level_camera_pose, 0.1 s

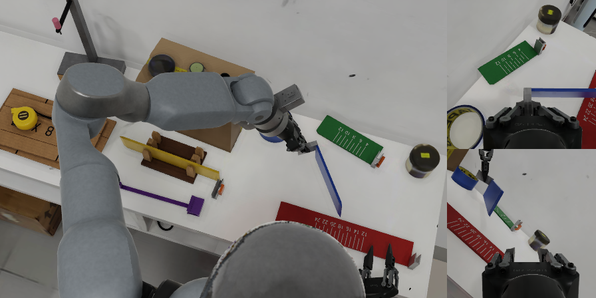R 362 1218 348, 26 18 95, 76 -65 -8, 41. L 210 1207 602, 53 85 4, 25 -11 -96, 13. Camera 1300, 0 90 44, 100 0 0
R591805337526518595576435492041 L552802401553585504525489404013

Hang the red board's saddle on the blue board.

R595807332528521594584448487040 L552801402551586499511493401000
